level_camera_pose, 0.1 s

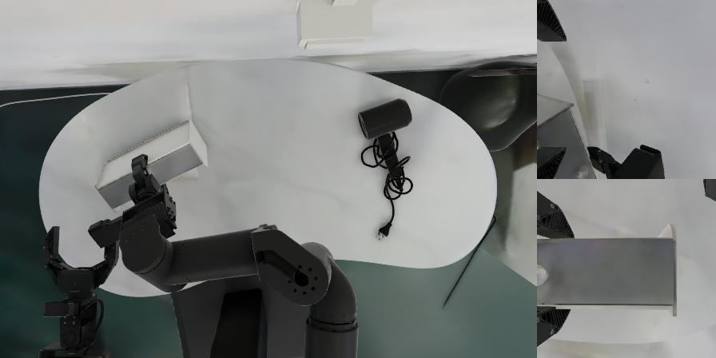R -285 1044 -154, -21 94 26, -42 -33 85, 68. L -414 959 -248, 0 25 97, 100 4 -1, 108. Camera 1166, -1 99 -17, 100 1 0
R429761212479594526458467585068 L396740188500525597600504499108

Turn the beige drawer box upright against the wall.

R432758213473590535468457584027
